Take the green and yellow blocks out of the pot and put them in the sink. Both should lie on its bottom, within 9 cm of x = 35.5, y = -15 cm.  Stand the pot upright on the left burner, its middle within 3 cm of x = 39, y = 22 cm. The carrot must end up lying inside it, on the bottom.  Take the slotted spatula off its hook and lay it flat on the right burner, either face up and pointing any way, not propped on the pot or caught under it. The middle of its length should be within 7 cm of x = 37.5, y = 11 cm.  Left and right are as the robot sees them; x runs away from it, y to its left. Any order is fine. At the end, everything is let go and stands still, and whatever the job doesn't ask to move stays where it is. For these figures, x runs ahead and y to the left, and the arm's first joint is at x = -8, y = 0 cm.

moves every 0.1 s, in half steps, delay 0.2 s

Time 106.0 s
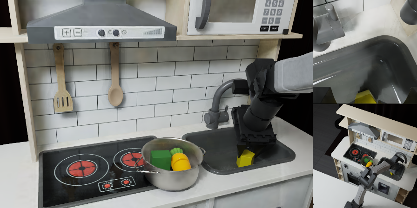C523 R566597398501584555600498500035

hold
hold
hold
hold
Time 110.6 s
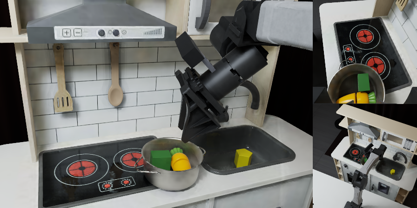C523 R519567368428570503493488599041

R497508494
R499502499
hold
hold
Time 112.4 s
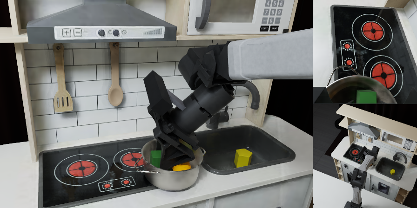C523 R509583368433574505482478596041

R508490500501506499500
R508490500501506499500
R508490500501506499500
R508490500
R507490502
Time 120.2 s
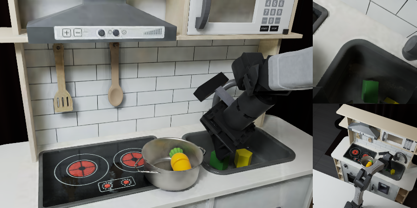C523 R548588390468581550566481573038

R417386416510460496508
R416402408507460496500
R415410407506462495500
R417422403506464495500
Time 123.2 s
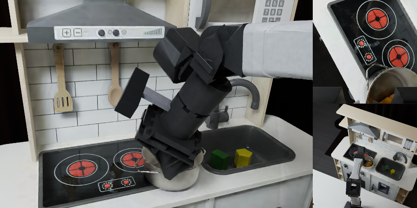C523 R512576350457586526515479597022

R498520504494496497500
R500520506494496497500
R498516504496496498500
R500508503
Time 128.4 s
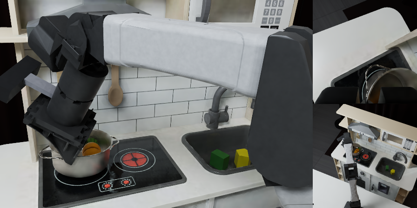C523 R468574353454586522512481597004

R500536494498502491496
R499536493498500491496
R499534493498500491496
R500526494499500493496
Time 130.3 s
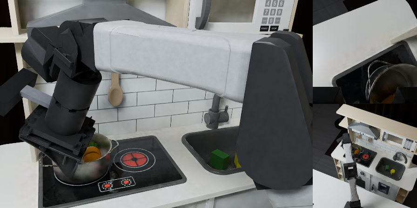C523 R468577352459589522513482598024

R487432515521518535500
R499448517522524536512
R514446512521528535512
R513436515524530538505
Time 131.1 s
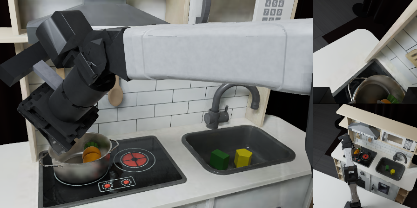C523 R464569359442566547539472588036

R513448515522532536500
R512442516524532538500
R512436519524532541500
R513434520524534541500
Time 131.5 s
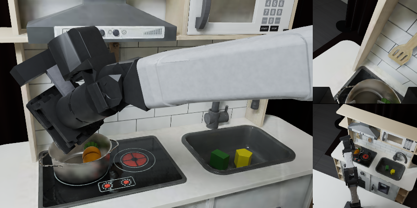C523 R464569363440549563557472577036

R516434521525534539500
R515434519525534539500
R515436519525534539500
R515438522524534538500
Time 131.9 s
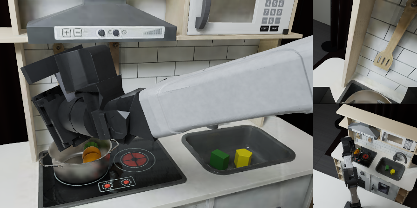C523 R463566368443529577574476563036

R515450522522534536500
R507468526520534533500
R500488527516532529500
R491498522510526520500
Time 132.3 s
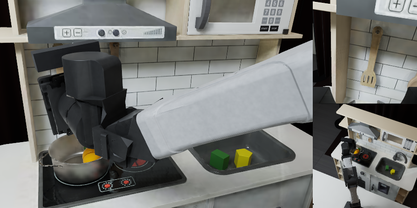C523 R463556372452502588587488548036

R482492519509518516500
R485476511508512512500
R490456507508506512500
R493444501508504512500
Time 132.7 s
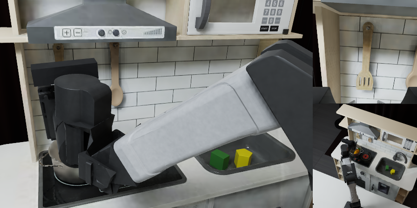C523 R461561376463494593593494537036

R493444501508502512500
R492446500507502510500
R492448500507502510500
R493456498507500507500
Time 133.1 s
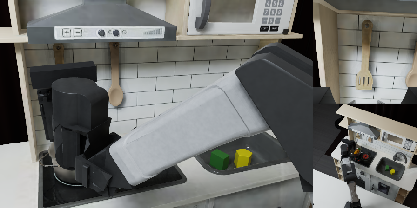C523 R461561376465493593594495535036

R499474499
R501486499
R501488499
R500488500
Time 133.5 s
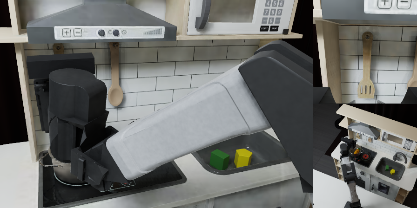C523 R460556376465490593594498535036

R500488500
R501490499
R501492499
R501494499
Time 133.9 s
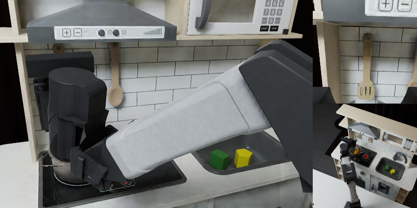C523 R460556377465490593594497534036

R501494499
R501494499
R501494499
R501494499
R501494499
R503494500
R501496499
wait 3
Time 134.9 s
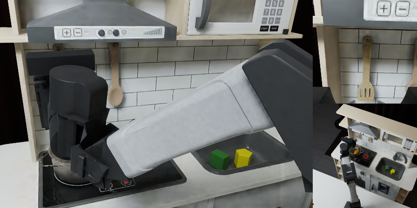C523 R460555376466489593594498534036

hold
R504498513504502502500
R509494527508504503500
R503492538517504504500
R494500544521502502500
R485514552526502498500
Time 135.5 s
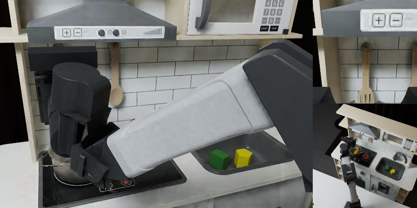C523 R460550377467483593594501534036

R476534554524500491500
R471546557516500485500
R469546558511500485500
R472538550505498487500
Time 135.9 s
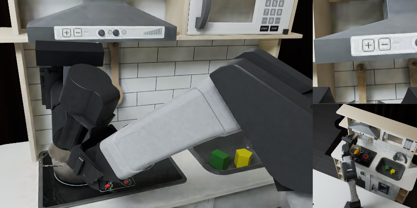C523 R459543383471465589594505533036

R473538541502496490500
R479540530499498490500
R482550525496498490500
R486556521495500488500
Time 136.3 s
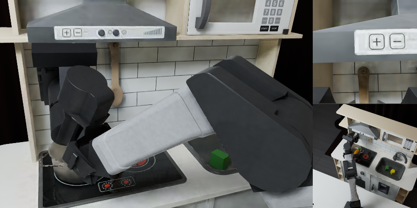C523 R457542388470461587594503534036

R488558522494500487500
R489558521494500487500
R489556521495500488500
R492548518496500490500
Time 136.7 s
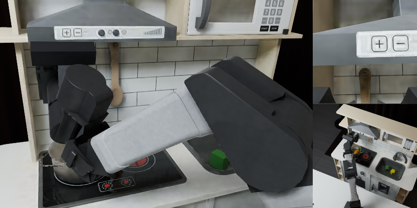C523 R456542388470461587594502534036

R497530511496500493500
R498508504
R500494500
R501492499
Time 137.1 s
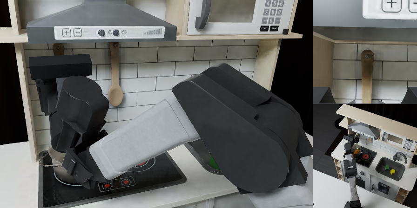C523 R455550391468465588594498534036

R501494499
R501494499
R501494499
R501494499
R501494499
R501494499
R501494499
R501494499
R501494499501500501463
R501494499501500501463
R501494499501500501479
R501496499501500501486
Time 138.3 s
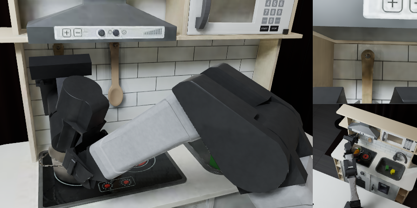C523 R455550391467465588594498534017

R501496499501500501486
R501496499501500501486
R498492480
R496490460500498500490
R508490447
R516490431
R521492437
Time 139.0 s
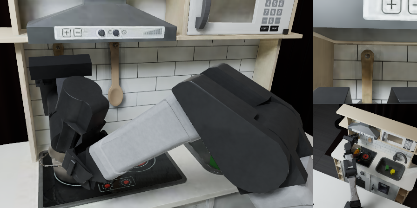C523 R455549389468465588594498534014

R525494453500502500490
R522502474
R518508487497504497490
R510510488497504494490
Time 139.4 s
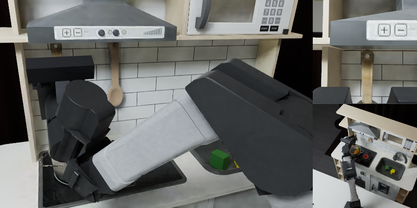C523 R457547381467463587594500535014

R508506488
R508506488
R506504489
R505502490
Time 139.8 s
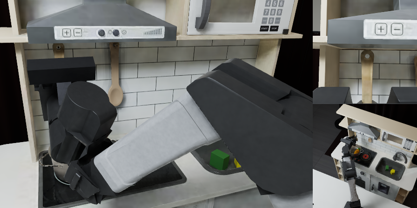C523 R458548381468463587594499534014

R503500494
R502500496
hold
hold
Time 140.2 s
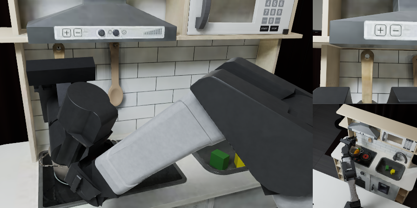C523 R458548380468464588594498533014

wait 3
R524504500490502498490
R550510501479504495490
R573508488468504494490
R585498477462504500490
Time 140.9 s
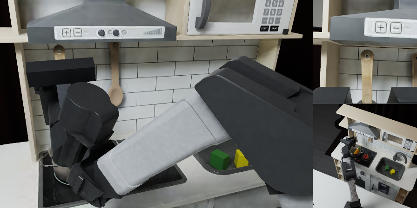C523 R460550379467469589594495533014

R592496473457506504490
R593498474456506505490
R589506476454506506490
R583512475454506506490
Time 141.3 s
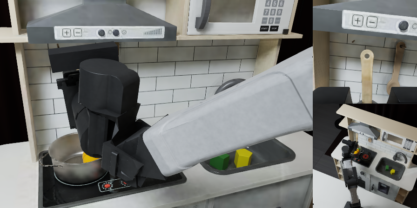C523 R473552373465494594594490534014

R572518478454506506490
R563520480453504505490
R546518488454504506490
R533506494456504511490
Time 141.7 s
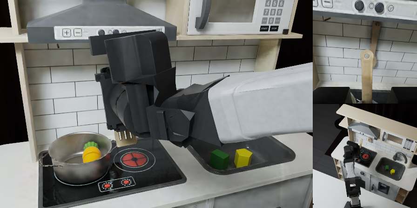C523 R491557366472523593594490531014

R520504501457504512490
R513512505457504509490
R499528514456502508490
R488552522452502503490
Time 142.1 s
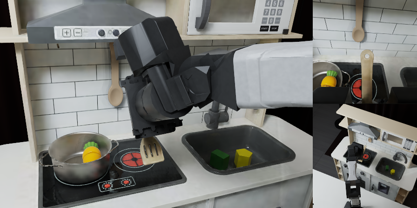C523 R502563363478549584595491530014

R480578526448502499490
R479586527448502496490
R475586531451502496490
R473584538453504499490
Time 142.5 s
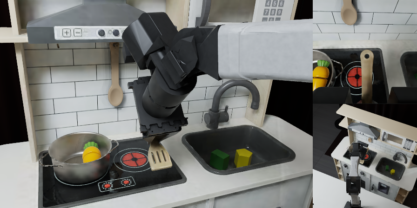C523 R505570364483570570595494530014

R471574537462504500490
R473566533469502501490
R476542522481502503490
R481522518488502505490
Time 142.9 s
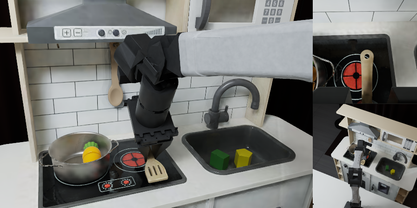C523 R503582368488584552595495530014

R488512514494504505490
R489512515494504505490
R491516514494504503490
R492514515494504503490
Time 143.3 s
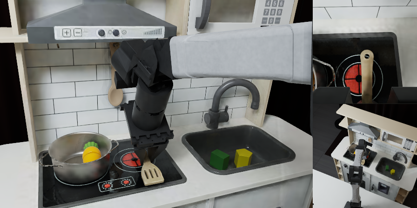C523 R502584369487586549595497531014

R494514511494504503490
R497510506
R499506501
hold
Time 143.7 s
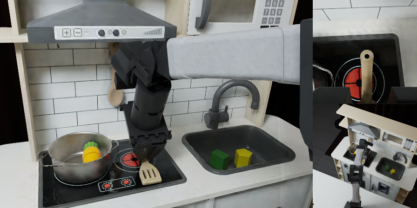C523 R501586370487587547596498529014

hold
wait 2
R500500500500500500521
R501500501501500499521
R500500500501500499519
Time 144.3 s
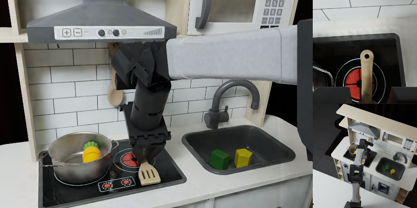C523 R500586371487587547596499529014

hold
hold
hold
R499478482
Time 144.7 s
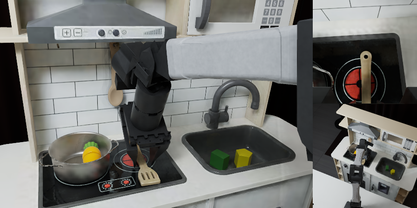C523 R500586371487587547596499529034

R502454463501498499500
R511416447508498503500
R514378438521498511500
R527350435536500519539
R543352431544502522539
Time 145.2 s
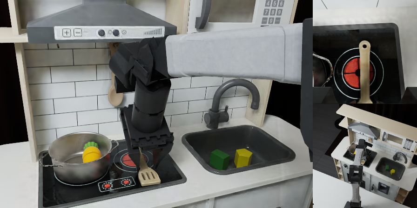C523 R502583365490589544596497529034

R545398440538502514525
R539436456528504507500
R527478476514504501500
R518500487506504497500
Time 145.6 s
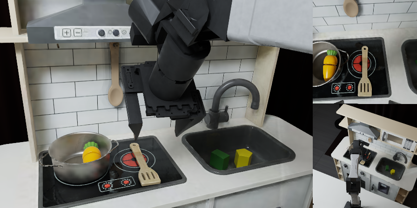C523 R507560356479576562595502530074

R510506491
R508502490
R506502489
R506502489
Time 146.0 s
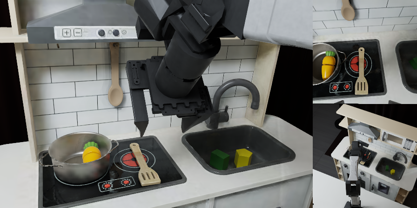C523 R509558355481574565596500528074

R505500490
R502494493
R502494496
hold
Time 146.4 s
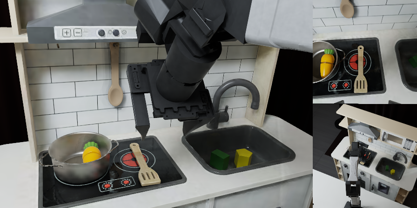C523 R509559354481574565596500528074

hold
hold
hold
hold
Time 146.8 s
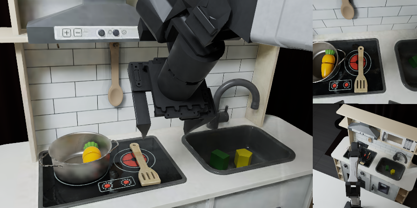C523 R510558353481573566596500528074

hold
hold
hold
hold
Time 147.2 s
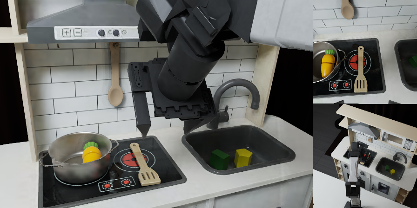C523 R510558353481573566596500528074

hold
hold
hold
hold
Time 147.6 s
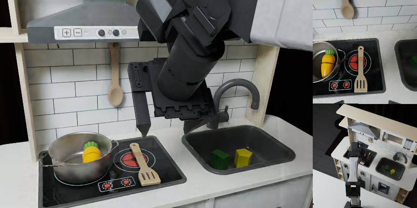C523 R510558353481573566596500528074

hold
hold
hold
hold
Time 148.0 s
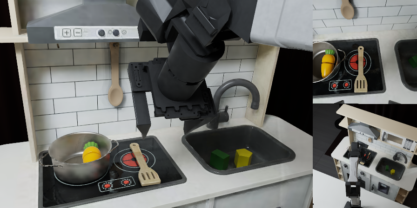C523 R510558353481573566596500528074

done
